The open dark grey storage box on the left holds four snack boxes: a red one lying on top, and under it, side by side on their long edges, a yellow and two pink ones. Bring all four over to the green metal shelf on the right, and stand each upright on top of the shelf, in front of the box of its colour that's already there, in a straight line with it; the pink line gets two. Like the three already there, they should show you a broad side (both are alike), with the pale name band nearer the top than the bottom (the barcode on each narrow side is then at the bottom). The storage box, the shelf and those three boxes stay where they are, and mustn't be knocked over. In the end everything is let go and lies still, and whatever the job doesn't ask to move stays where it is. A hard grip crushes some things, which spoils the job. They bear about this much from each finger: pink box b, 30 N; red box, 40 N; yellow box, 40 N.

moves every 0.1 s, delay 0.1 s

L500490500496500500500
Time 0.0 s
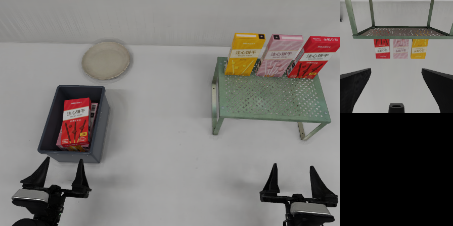C562 R577653298507489599400501507088 L430655302510498599401505510088

L500480501491499500500
L499472504485499500500
L498474508480498500500
L497482514475497500500
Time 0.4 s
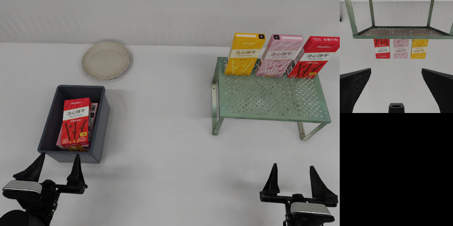C562 R577653298507489599400501507088 L430645304510514599401506509088

L497489518471497500500
L496497522468497500500
L496502523468497500500
L496508524468498500500
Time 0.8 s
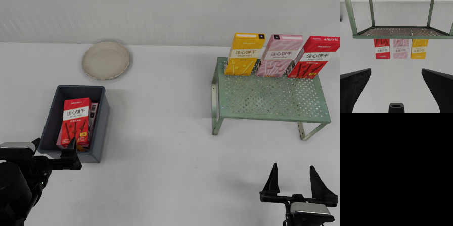C562 R577653298507489599400501507088 L429640313505550586400508502088

L497511524468498500500
L497512524468498500500
L497513523468497500500
L496516522468497499500
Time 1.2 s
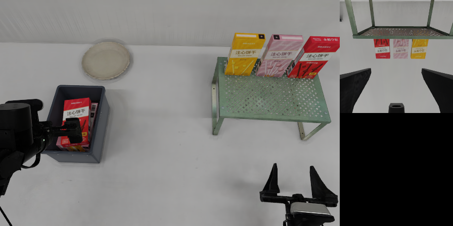C562 R577653298507489599400501507088 L428643324503580559400507496088

L496519520467497499500
L497525517468498500500
L498531513469498500500
L498536507474498500500
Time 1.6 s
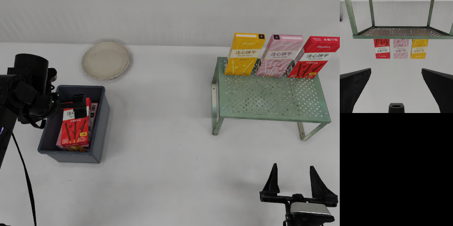C562 R577653298507489599400501507088 L427649333502596529400504491088

L498537504478498500500
L499530501484499500500
L499525500489499499500
L499513498494499499500
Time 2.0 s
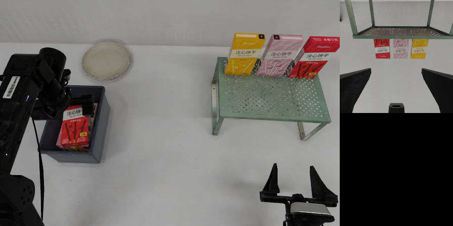C562 R577653298507489599400501507088 L427662335501600505401501489088

L499506499497499500500
L500503499
L500503499
L500503498
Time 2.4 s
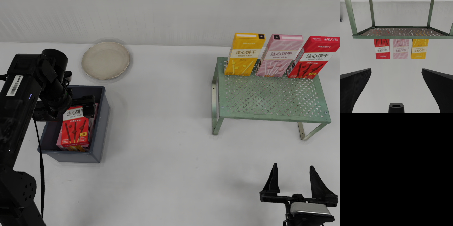C562 R577653298507489599400501507088 L427663336501600503401502488088

L500503498
L500503499
hold
hold
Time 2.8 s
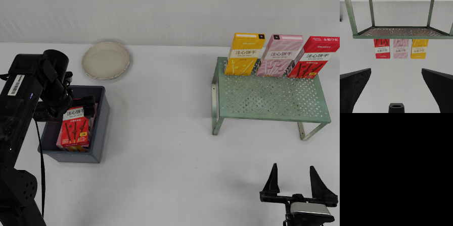C562 R577653298507489599400501507088 L427664335501600501401501488088

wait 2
L499503499
L499506499500500499500
L499506499
L499505501
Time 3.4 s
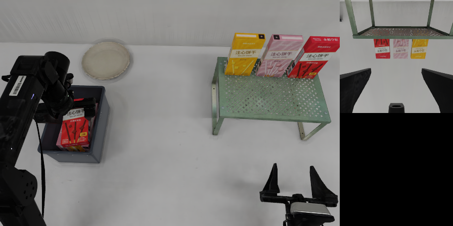C562 R577653298507489599400501507088 L426666335501600500401501488088

L499505501
L500505501
L500505501
L500506501
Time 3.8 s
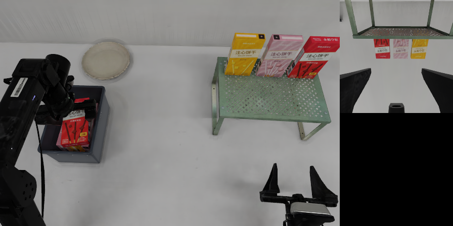C562 R577653298507489599400501507088 L426668335501600500401501488088

L500505501
L500505501
L500506501
L500506501
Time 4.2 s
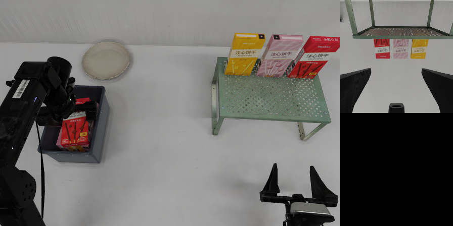C562 R577653298507489599400501507088 L426671335501600500401501488088

L500502501
hold
hold
hold
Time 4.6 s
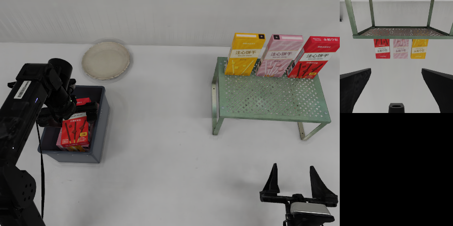C562 R577653298507489599400501507088 L426672335501600500401501488088

L500499501500500499494
L500500501500500499494
L500500500500500500488
L500500500500501500488
L500500500500501500488
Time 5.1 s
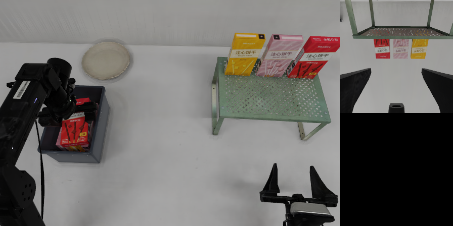C562 R577653298507489599400501507088 L426671335502600500401502487076

L500500500500500500489
L500500500500500500492
L500500500500500500493
L500500500500500500494
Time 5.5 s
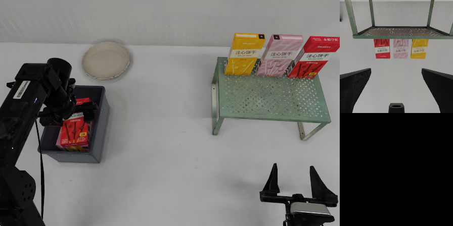C562 R577653298507489599400501507088 L426671335502600500401502488073

L500500500500500500494
R495496499501497498500 L500489500502500500504
R491492499501494497500 L500478500505500500500
R486488498502491495500 L501460500509501500500
R483484497502490494500 L502449499512501500500
R479481496503488493500 L518454493515510496500
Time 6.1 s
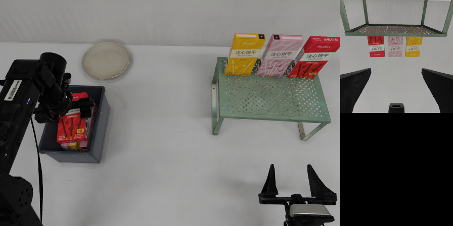C562 R573650297497487599400505498088 L427659335502599511401504488073

R477479495504486492500 L535462488517518493500
R473479493505484491500 L546477487516525491500
R472478492505482490500 L548486489516528491500
R471477491505482489500 L546491491516528491500
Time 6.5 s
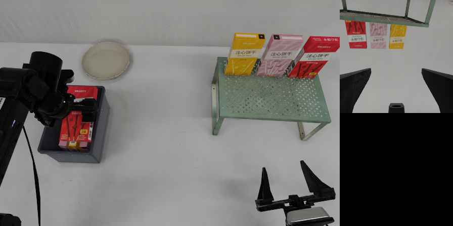C562 R565644295480484597403514482088 L439649329515596525401512512073

R470477490506481489500 L545490492517528490500
R471477488507481489500 L543489493518529490500
R472478487507481489500 L542489493518529490500
R472479485508482490500 L541489492518530489500
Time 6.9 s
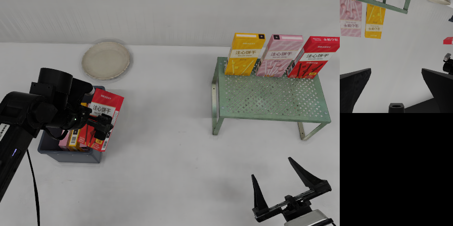C562 R553635291452483586414530459088 L456647323538586533417517553073

R473481484508482490500 L540488492518530489500
R474483483508482490500 L539488492518530489500
R474484482508482489500 L539487491518529489500
R473485484508483490500 L539487490518529489500
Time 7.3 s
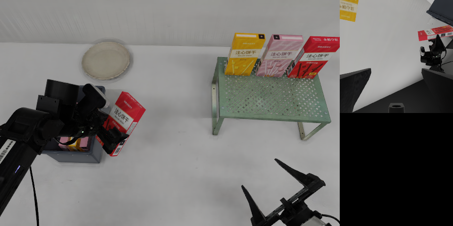C562 R545630286434483573428543446088 L467646320558575531439514578073

R472487487507484491500 L539486489518530489500
R474490497505490494500 L538487489518530489500
R477492505504495496500 L538488488517530489500
R482494512 L538488487517530488500
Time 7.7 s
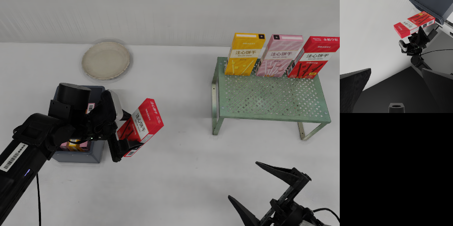C562 R533627282419486557445553436088 L482643315577561518477500597073

R485493514 L538487486517530488500
R489492512 L538486485517530488500
R492493509 L539486484518530488500
R497494505 L540485483518530488500
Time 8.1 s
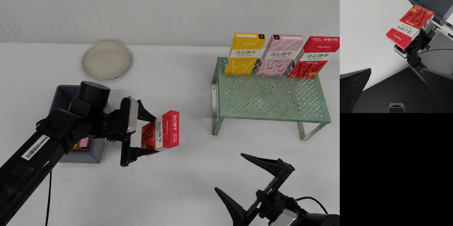C562 R528626286419486558445554436088 L494642311586551501508485599073

R500495502 L541485483517530488500
R501495501 L541486481516530488500
R501495501 L541488479515530488500
R501495501 L537488480512526490500
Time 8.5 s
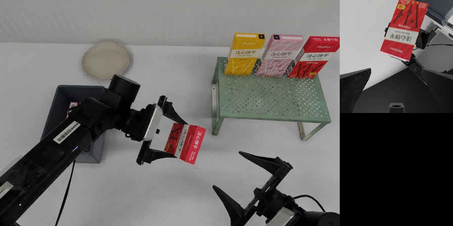C562 R527625286420486558445555437088 L511638305588541475542460581073

R501496501 L534489482510522491500
R500498501 L528490484508518492500
L524492485506516493500
L513494490503510496500
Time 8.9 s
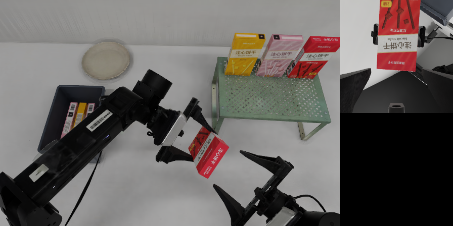C562 R527625287420485558444555438088 L522636301583539461555447565073

L504496493500505497500
L500496497498502498500
L500496497498501498500
L500496497498501498500
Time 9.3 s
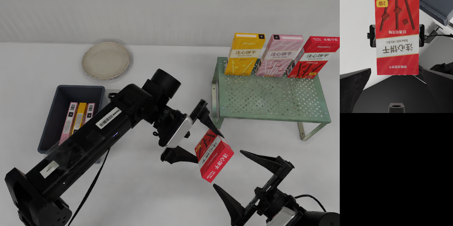C562 R527625287420485558444555438088 L524636300582539457558445560073

L500496498
L500496498
L500497499
hold
